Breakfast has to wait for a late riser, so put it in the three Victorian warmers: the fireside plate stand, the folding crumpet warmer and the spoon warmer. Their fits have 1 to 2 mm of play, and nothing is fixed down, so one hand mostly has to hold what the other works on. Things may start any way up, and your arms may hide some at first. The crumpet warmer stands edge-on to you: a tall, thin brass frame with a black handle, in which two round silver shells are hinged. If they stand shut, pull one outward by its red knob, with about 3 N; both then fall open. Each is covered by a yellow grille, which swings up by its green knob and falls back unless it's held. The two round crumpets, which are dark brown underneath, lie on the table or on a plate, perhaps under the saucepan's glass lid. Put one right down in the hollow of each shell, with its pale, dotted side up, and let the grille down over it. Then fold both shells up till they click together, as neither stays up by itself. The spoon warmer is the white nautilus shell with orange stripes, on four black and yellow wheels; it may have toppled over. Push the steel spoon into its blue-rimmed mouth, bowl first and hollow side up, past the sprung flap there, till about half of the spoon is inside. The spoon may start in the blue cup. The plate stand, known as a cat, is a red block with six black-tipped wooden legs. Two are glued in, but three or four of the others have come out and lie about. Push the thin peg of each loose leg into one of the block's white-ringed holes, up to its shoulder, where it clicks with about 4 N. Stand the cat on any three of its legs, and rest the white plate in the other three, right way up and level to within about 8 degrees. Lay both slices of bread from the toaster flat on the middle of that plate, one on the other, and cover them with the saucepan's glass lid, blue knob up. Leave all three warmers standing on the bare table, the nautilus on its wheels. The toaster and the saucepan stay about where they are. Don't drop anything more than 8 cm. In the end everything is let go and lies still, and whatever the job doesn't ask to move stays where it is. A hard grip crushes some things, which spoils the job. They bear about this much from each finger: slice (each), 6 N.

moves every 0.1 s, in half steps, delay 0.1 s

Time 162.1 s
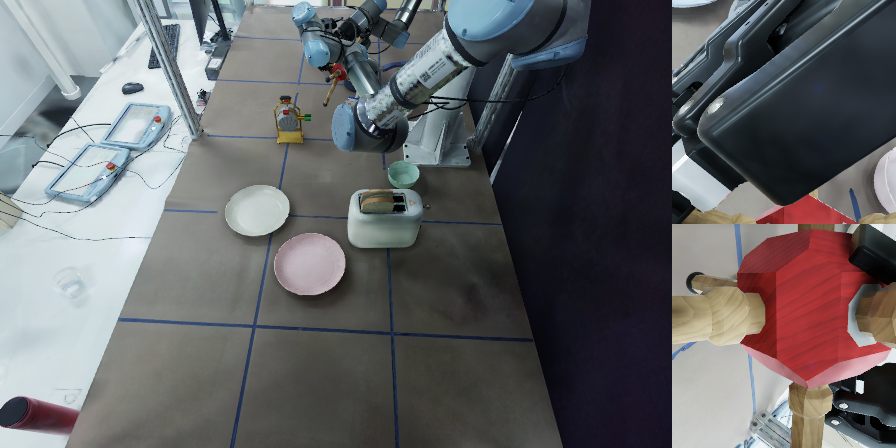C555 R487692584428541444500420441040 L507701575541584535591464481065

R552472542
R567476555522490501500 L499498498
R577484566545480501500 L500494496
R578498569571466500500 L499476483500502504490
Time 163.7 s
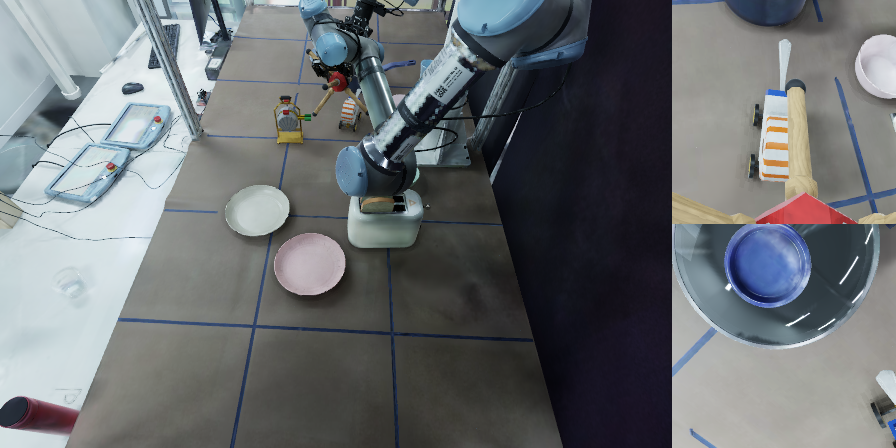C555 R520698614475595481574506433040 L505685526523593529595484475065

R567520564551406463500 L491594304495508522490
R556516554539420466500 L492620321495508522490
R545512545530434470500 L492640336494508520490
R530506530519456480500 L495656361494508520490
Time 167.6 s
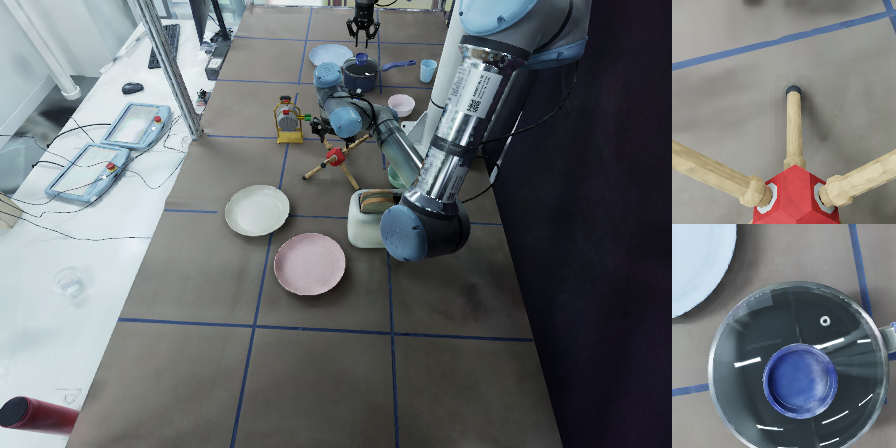C555 R530701624500600500597500477040 L501708482507597522595500469086

L493428481
L495454489
L497474495
L497486499
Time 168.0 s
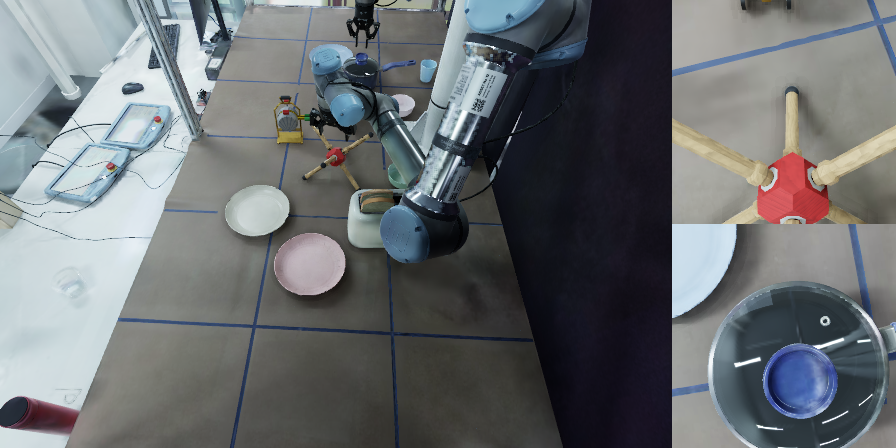C555 R530701624500600500597500477040 L500700479507597522595500469086

L498492501
hold
hold
hold
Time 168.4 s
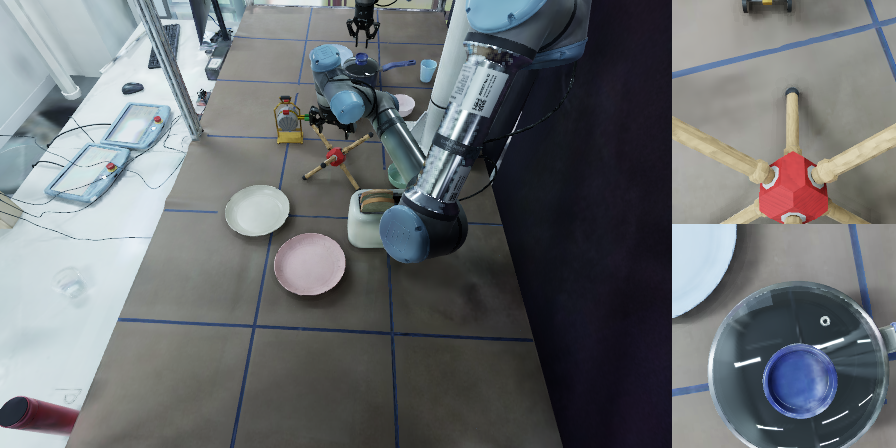C555 R530701624500600500597500477040 L500698479507597523595500469086

L500504500
L500504500
L500504500
L502504499
L502504499
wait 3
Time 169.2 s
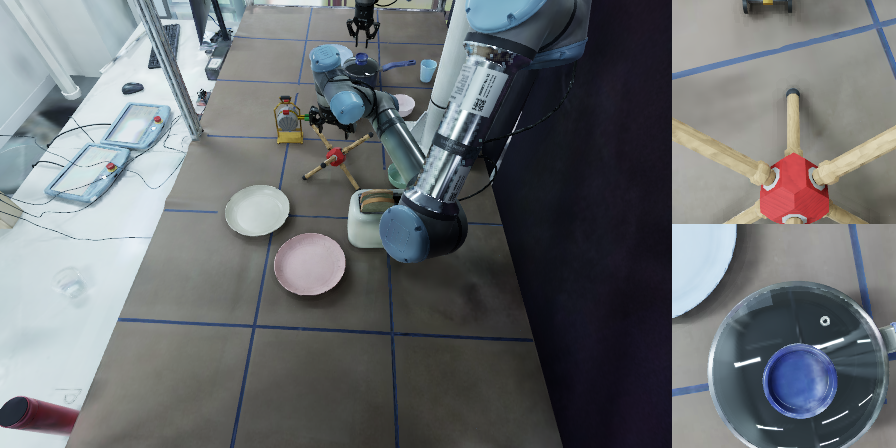C555 R530701624500600500597500477040 L500699480507597523595500469086

hold
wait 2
L490506498494492501460
L480514496489484501460
L457532489474462505460
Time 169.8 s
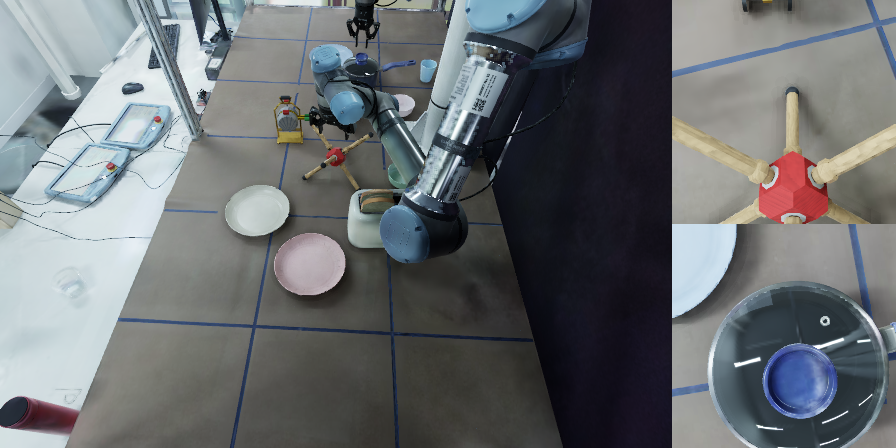C555 R530701624500600500597500477040 L500699479507597521596500470086

L438548485462442509490
L418564481451422514460
L403574477446408521462
L396582475443400529476
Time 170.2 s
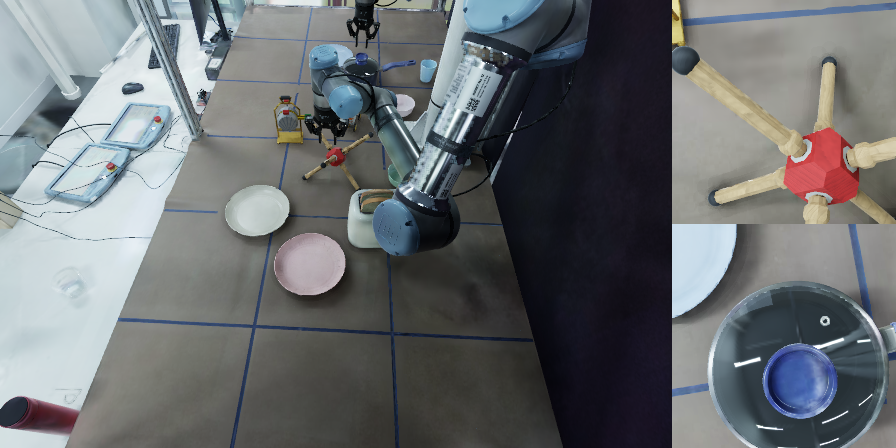C555 R530701624500600500597500477040 L492706477500600506600500495047

L391584473442396536476
L389584474446396545483
L388584472447396551500
L389584474451400560500
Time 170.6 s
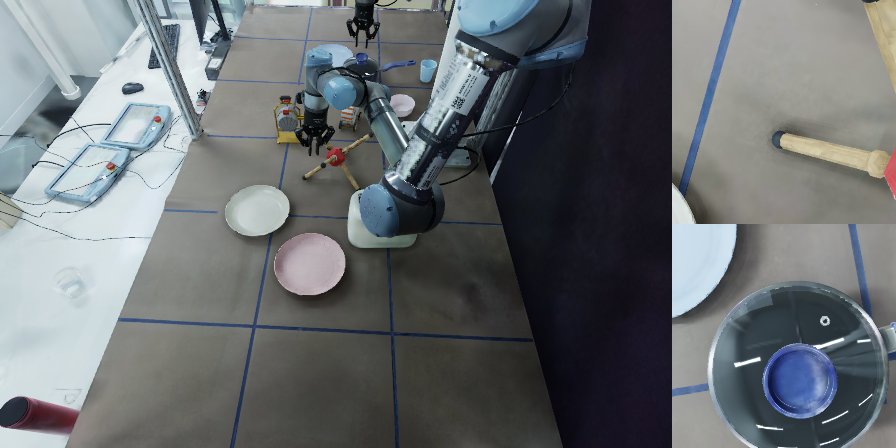C555 R530701624500600500597500477040 L479716473488597479591519536022

L389584474453402566500
L392580475458408570500
L395576478461414573500
L413562483469430565500
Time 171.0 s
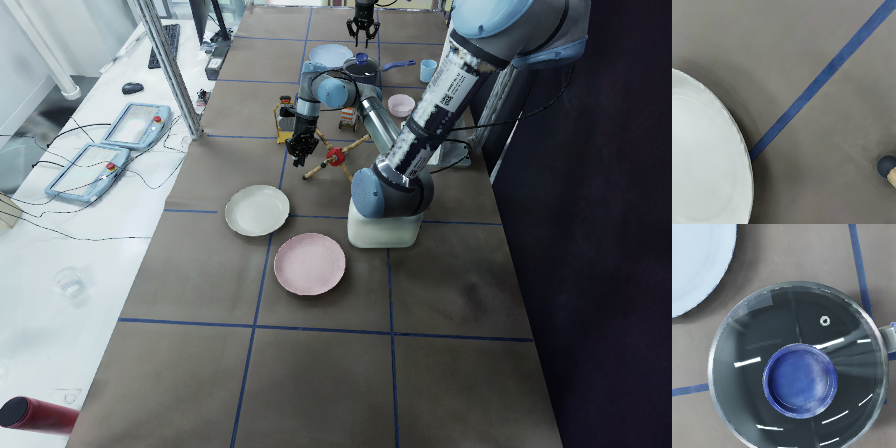C555 R530701624500600500597500477040 L465727470477585453562550561022

L430550486475446556500
L453532493485464538500
L471518496491480524500
L485510500495490513500
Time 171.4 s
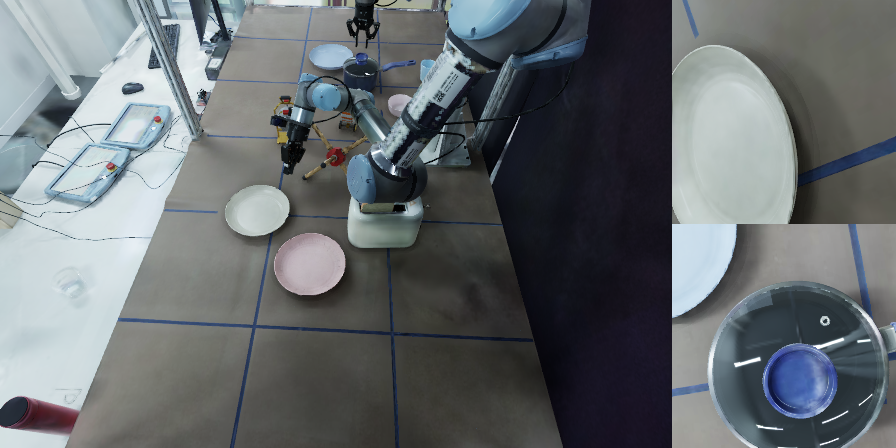C555 R530701624500600500597500477040 L457733468471575440535567566022

L492504502499496507500
L495500504
L497500503
L498498505
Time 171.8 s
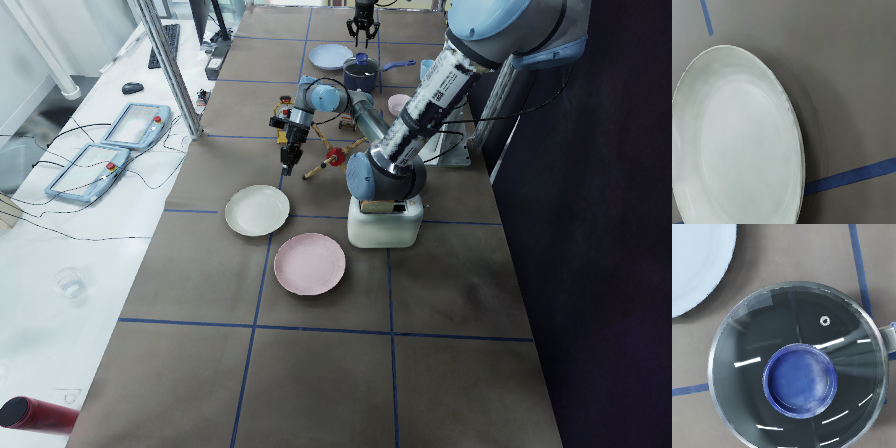C555 R530701624500600500597500477040 L457733468470573439532568566022

hold
hold
hold
hold
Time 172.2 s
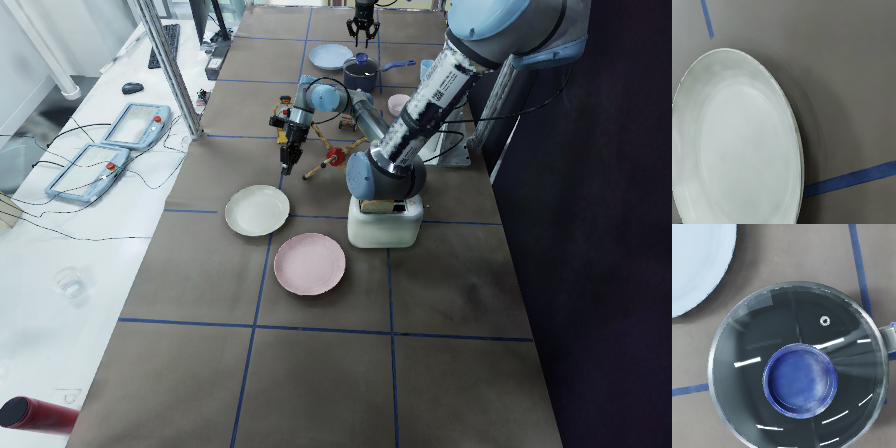C555 R530701624500600500597500477040 L456733468470573439532568566022

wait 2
L489510494
L476520491
L457536483
L438548476
L438552471
L442552470
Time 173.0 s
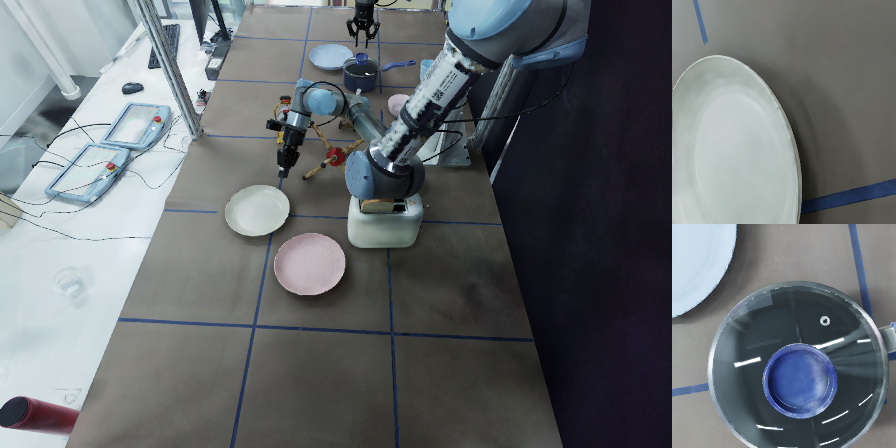C555 R530701624500600500597500477040 L452738467470574439532568566022

L454546468
L464538470
L474532472
L480526476
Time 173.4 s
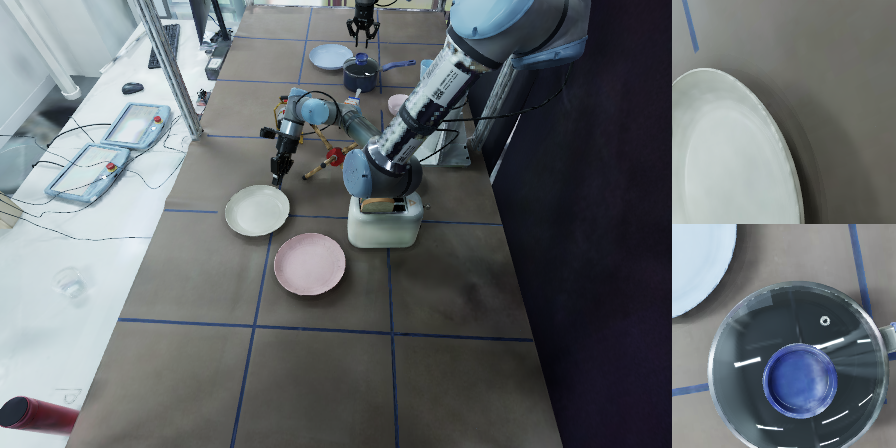C555 R530701624500600500597500477040 L447743463470574439532568566022

L485522478
L487520477
L489520476
L490520474
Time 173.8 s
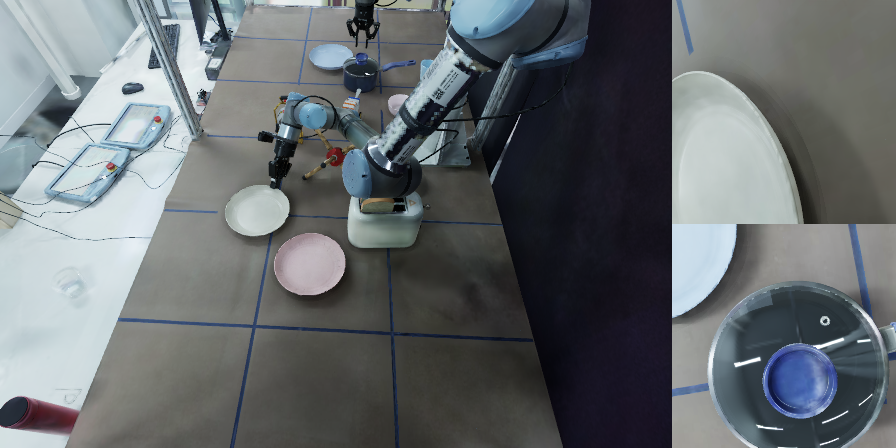C555 R530701624500600500597500477040 L445746462470574439532568566022

L493516479
L494510483
L496506486
L495504489
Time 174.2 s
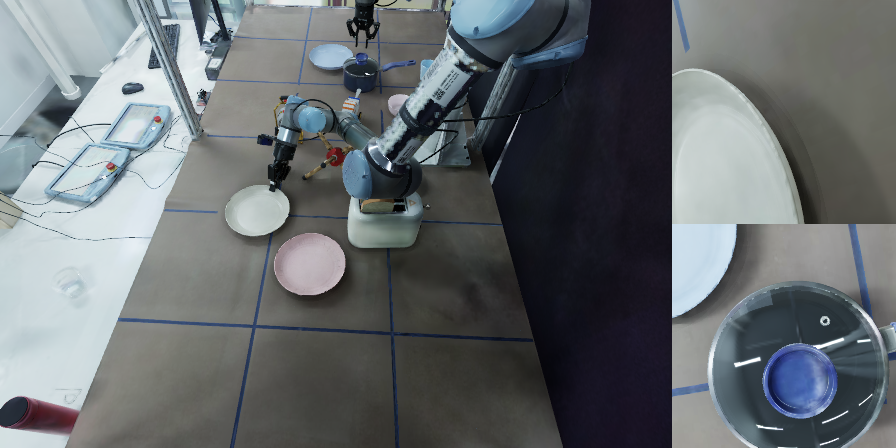C555 R530701624500600500597500477040 L444747460470574439532568566022

L496502491
L496502491
L498502492
L499500494
L500500496
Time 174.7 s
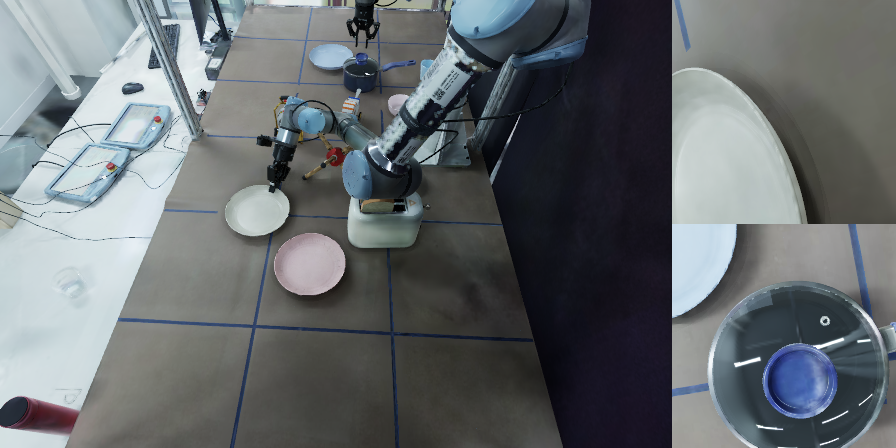C555 R530701624500600500597500477040 L444748459470573439532568566022

hold
hold
hold
hold
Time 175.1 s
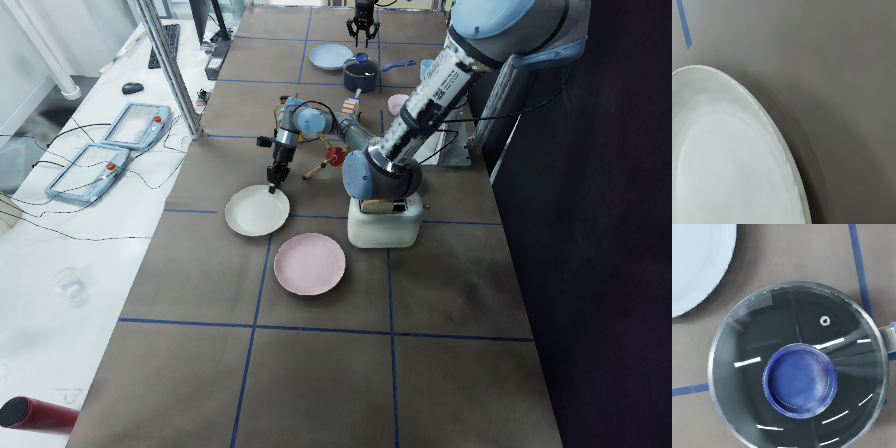C555 R530701624500600500597500477040 L444748459470573439532568566022

hold
L499498503500500500478
L499500503500500500478
L499500503500500500478
hold
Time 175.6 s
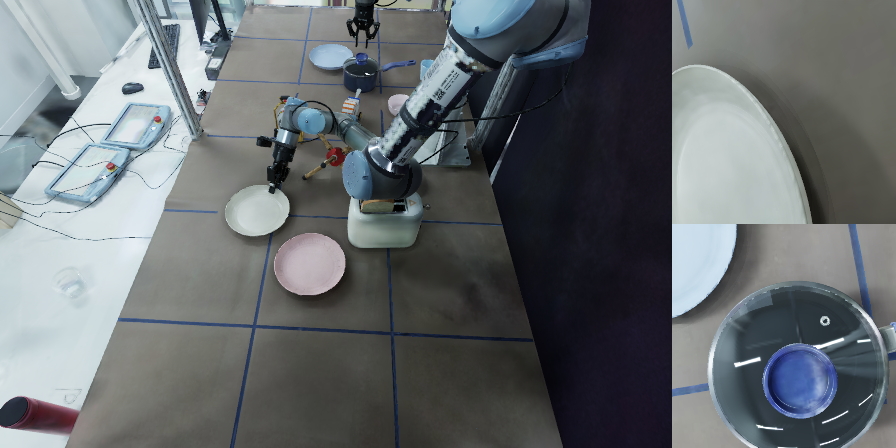C555 R530701624500600500597500477040 L444748459470573439532568566011

L499500503500500500489
L499500503500500500495
L500490500500500500495
L500480500500500500495
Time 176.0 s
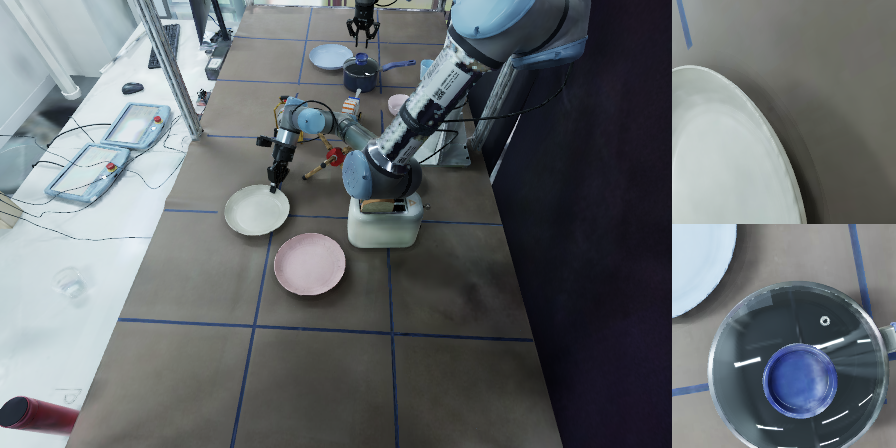C555 R530701624500600500597500477040 L444748459470573439532568566006

L500460500
L500442500
L504416500
L510392502
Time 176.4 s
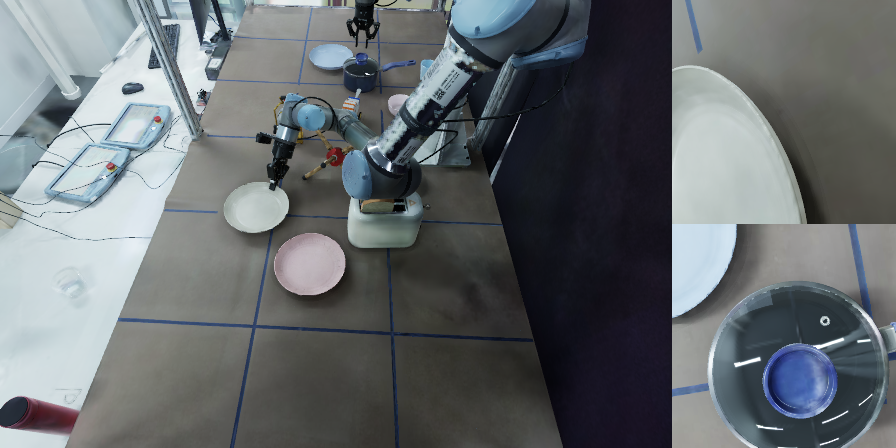C555 R530701624500600500597500477040 L444743460470573439532568566006

L525362517
L541338532
L562326548499498498495
L578320563500494500495
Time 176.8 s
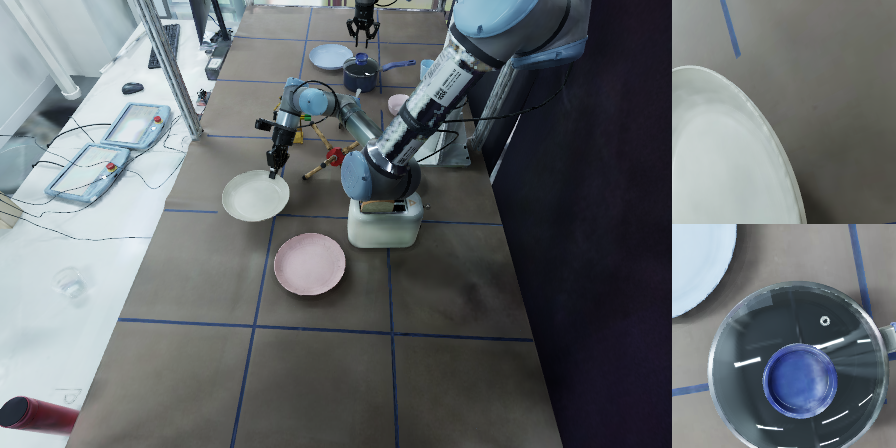C555 R530701624500600500597500477040 L447726462470573439532568566006

L596326583500486500495
L610336595500478500495
L630358610500470500495
L641376620500464500495
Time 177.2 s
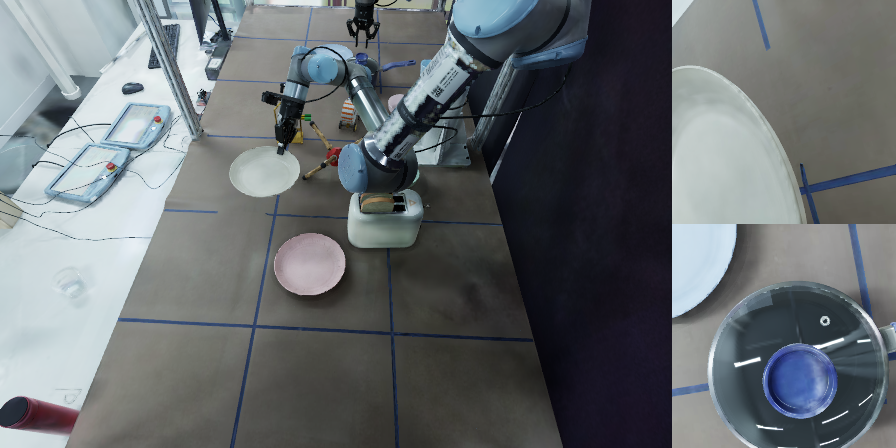C555 R530701624500600500597500477040 L458706473475573437527568568006

L652402628500460500495
L658424636500458500495
L665454642500456500495
L668478645499454498495
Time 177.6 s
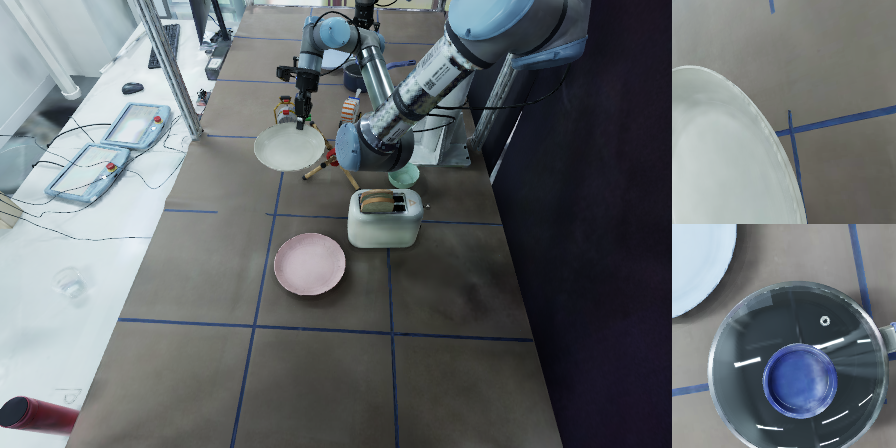C555 R530701624500600500597500477040 L476694488485573434516568572005

L658506636499464498495
L647526628499474498495
L618536602500484500495
L592540581500492500495
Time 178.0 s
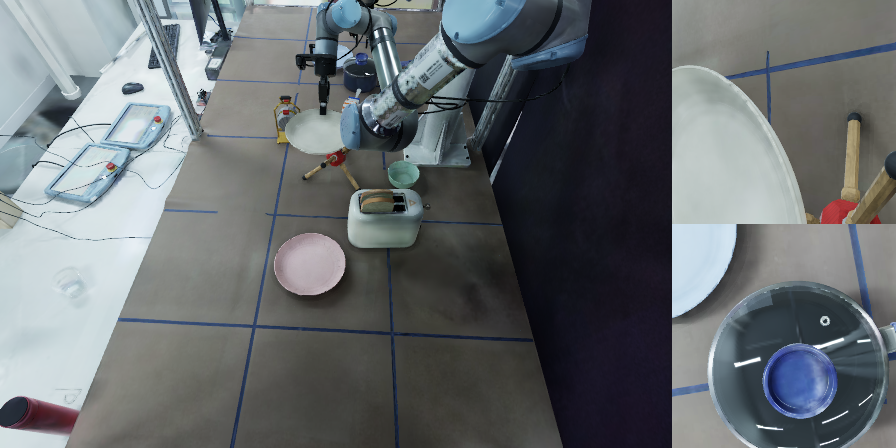C555 R530701624500600500597500477040 L494695505495573432505568573005

L562532553
L538522531
L521514517
L512508508
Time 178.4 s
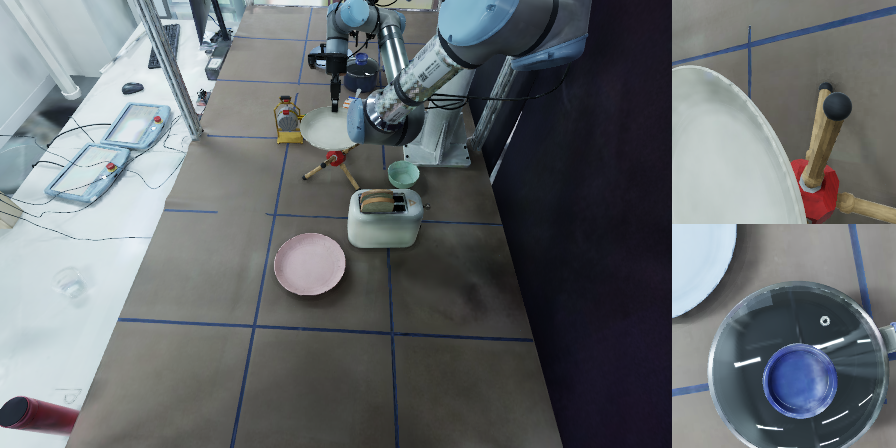C555 R530701624500600500597500477040 L501698510496573432504568573005

L506504504
L505502502
L503502503
hold
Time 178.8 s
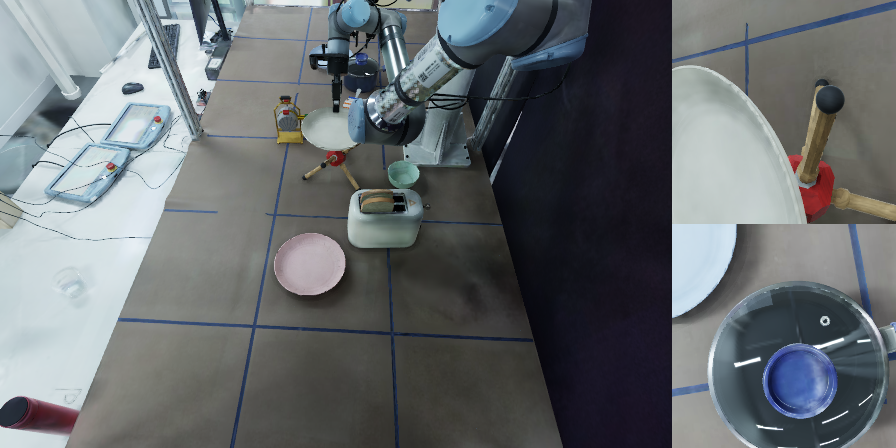C555 R530701624500600500597500477040 L502699511496573432504568573005

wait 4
L499508498
L499516498
L499526498
L499534498
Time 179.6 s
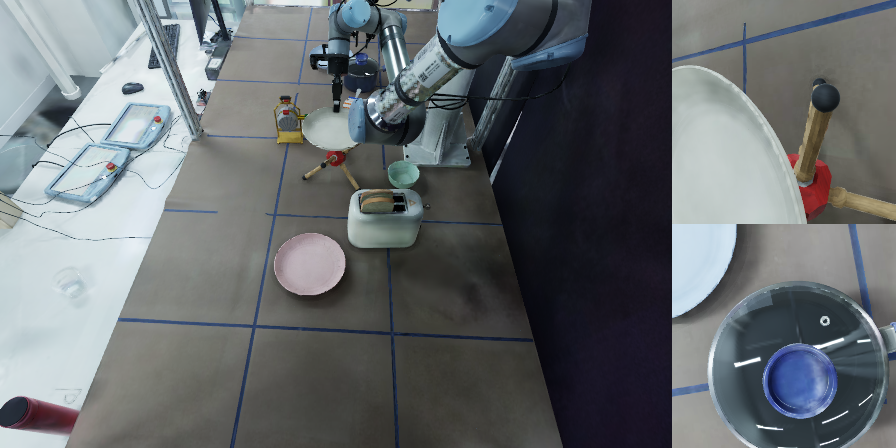C555 R530701624500600500597500477040 L502700512496574432504568573005

L500544496
L500550496
L500546496
L500542496
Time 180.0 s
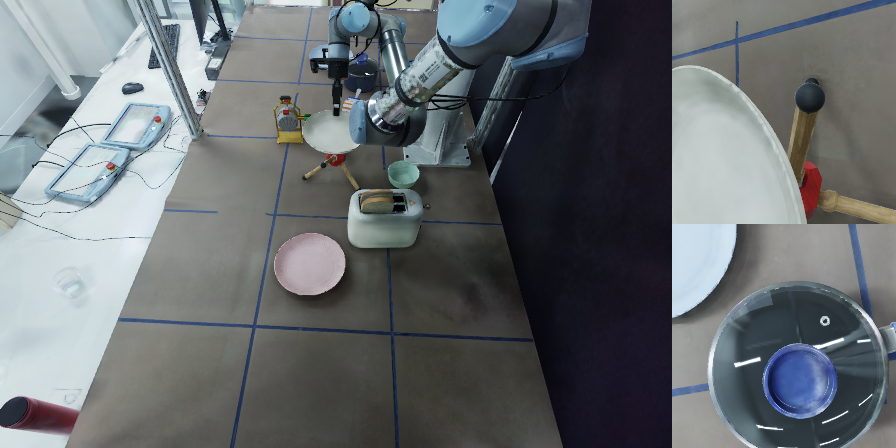C555 R530701624500600500597500477040 L502705512496574432504568574005

L500534496
L500526496
L499522494
L499520494
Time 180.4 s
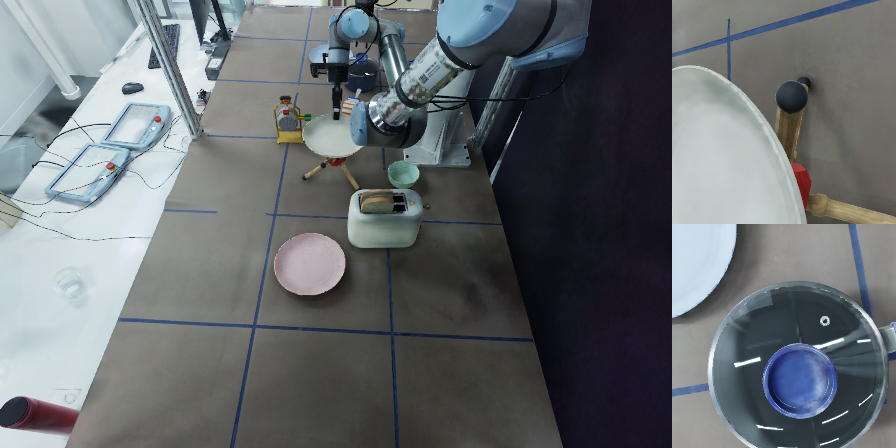C555 R530701624500600500597500477040 L502708512496574432504568574005

L499516494
L500512496
L500508496
L500506496
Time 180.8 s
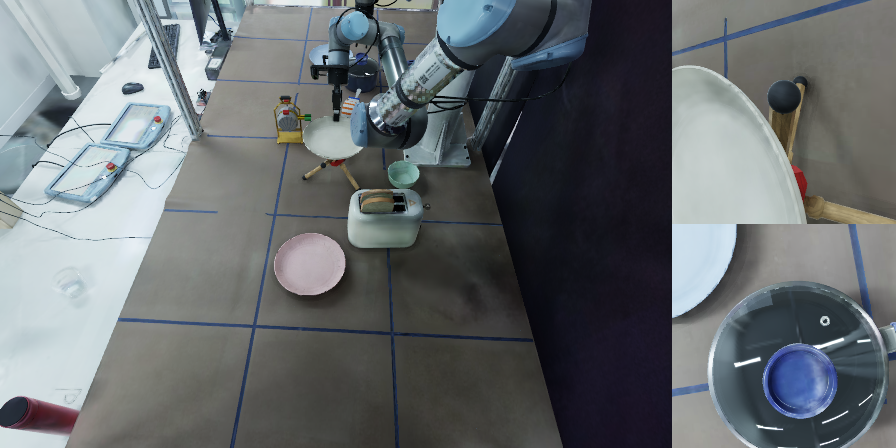C555 R530701624500600500597500477040 L502709512496574432504568574005

L500504496
L500504496
L500504496
L500502496
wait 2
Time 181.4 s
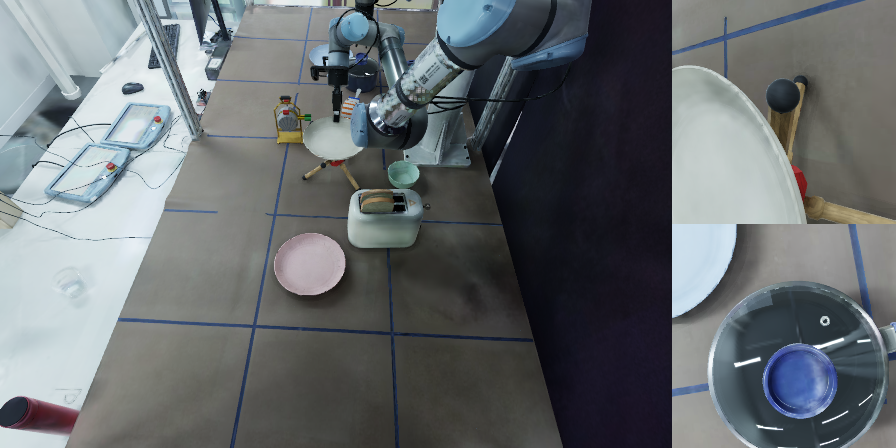C555 R530701624500600500597500477040 L502710511496573432504568573005

hold
hold
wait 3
L499500503500500500525
L499500503500500500525
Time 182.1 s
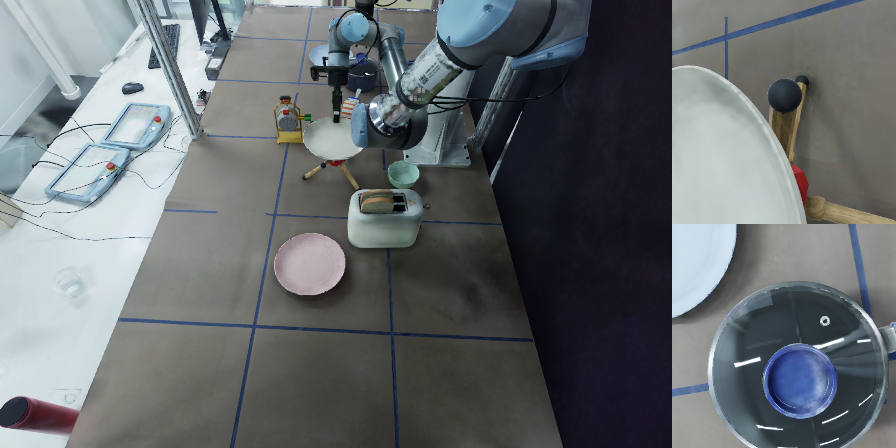C555 R530701624500600500597500477040 L502710511496573432504568573005

L499500503500500500525
L498500501500500500525
L500498504500500500516
L499494507
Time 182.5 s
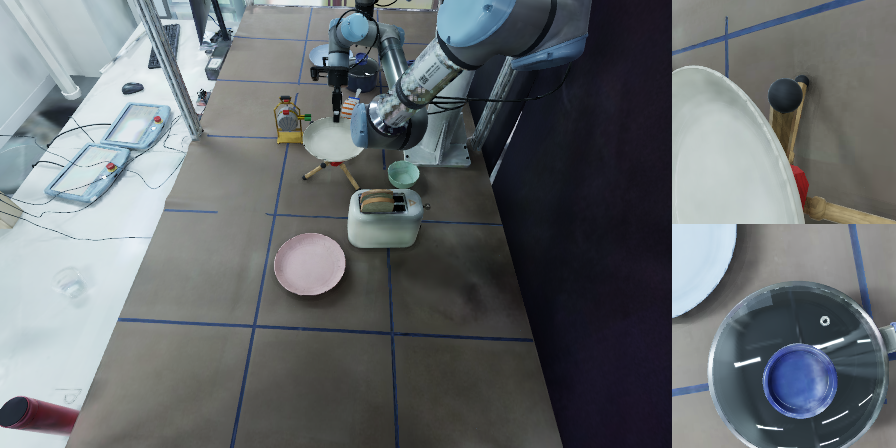C555 R530701624500600500597500477040 L502710511497573432504568573030

L501488513
L501482517
L502470528
L502458539
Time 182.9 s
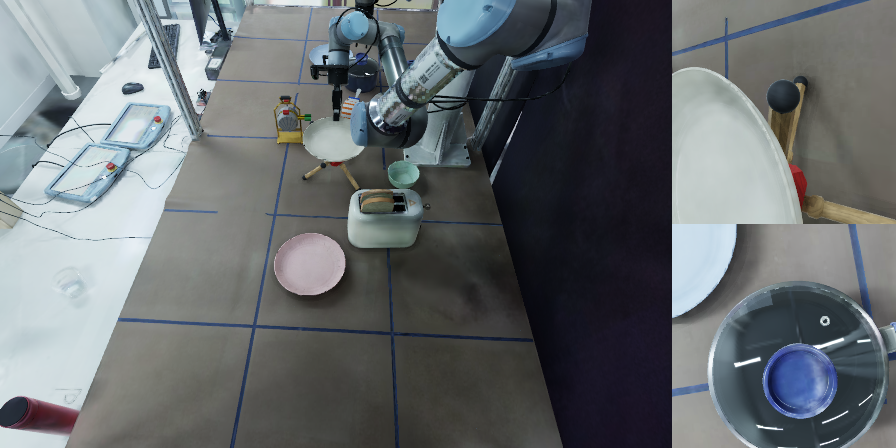C555 R530701624500600500597500477040 L502709513496573432504568573030

L508436545
L512414550
L527420487
L540430424
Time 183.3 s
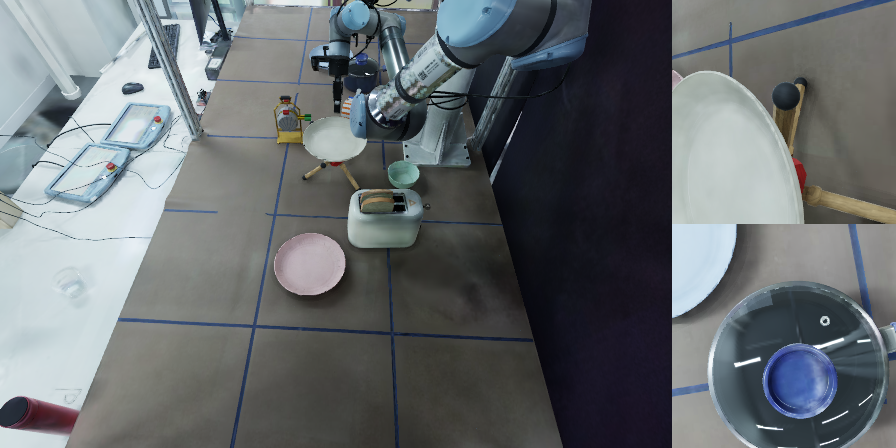C555 R530701624500600500597500477040 L503701518497573432504568573030

L551444366507500497500
L560456325513498494500
L564464305530494484500
L566466295548490476500
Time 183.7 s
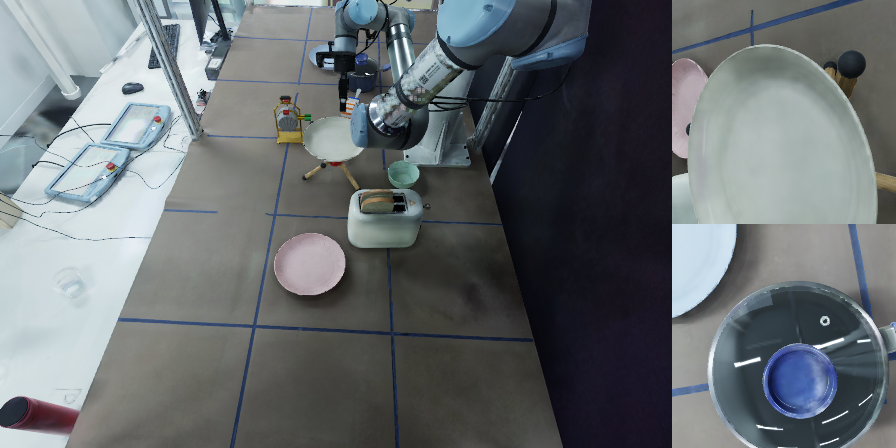C555 R530701624500600500597500477040 L509694502498576435505565576030

L567468293563486469500
L569466292572484465500
L572464293576484465500
L572460295580484463500
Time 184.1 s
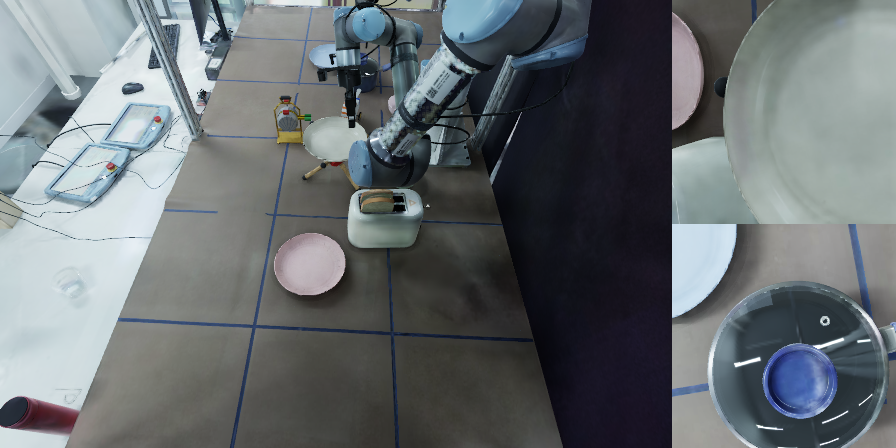C555 R530701624500600500597500477040 L517692478512589456507543590030

L573458296580484463500
L574456298582484462500
L574454298580484463500
L575454300580484463500
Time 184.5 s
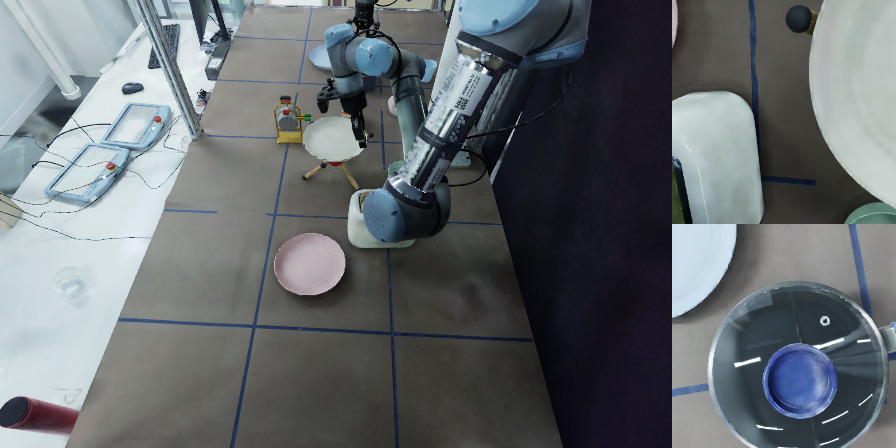C555 R530701624500600500597500477040 L525688453529595489504510599030

L574454298564488471500
L574454298549490477500
L568458308532494488500
L564462320519496493500
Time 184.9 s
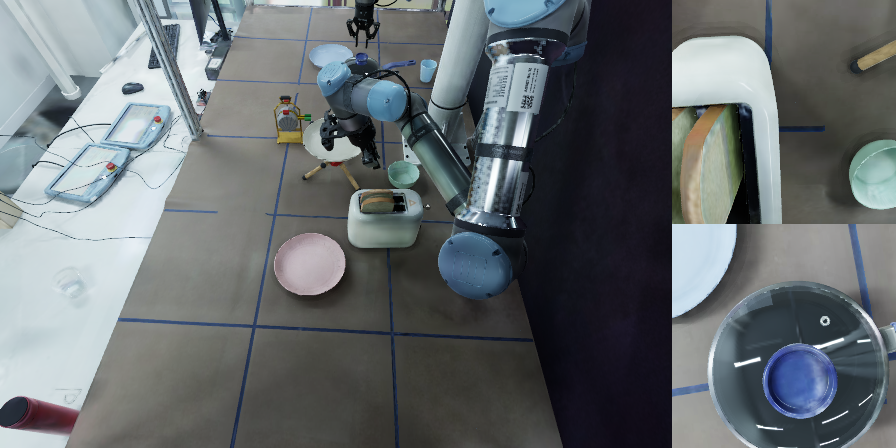C555 R530701624500600500597500477040 L533683428541590514499485599030

L551470353510498498500
L543476383
L530484422
L519490451
